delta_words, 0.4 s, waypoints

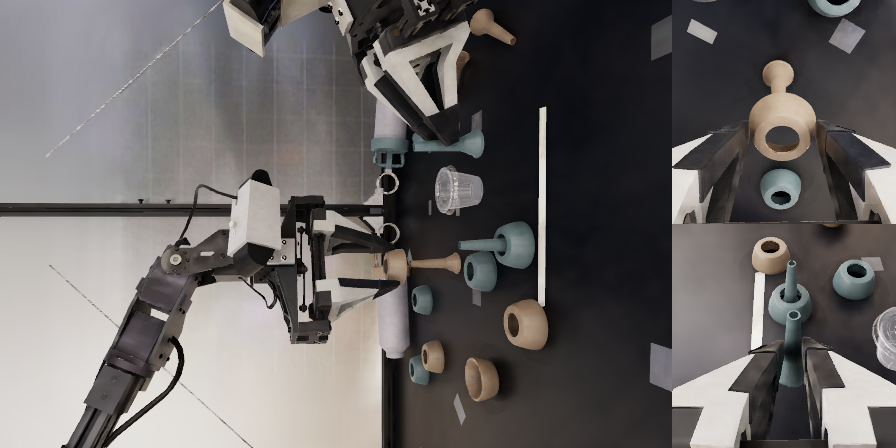R -342 129 65, -2 42 -91, -100 -2 1, 9. L -473 119 -53, 0 100 -1, 50 -1 -86, 36. Camera 198, -99 14 -2, 14 99 0

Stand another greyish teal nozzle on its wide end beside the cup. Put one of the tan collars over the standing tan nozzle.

R right 8 down 11 near 10 tipnear 3 ccw 1 tipright 1 close 9 L right 1 up 3 away 2 tipaway 1 close 9
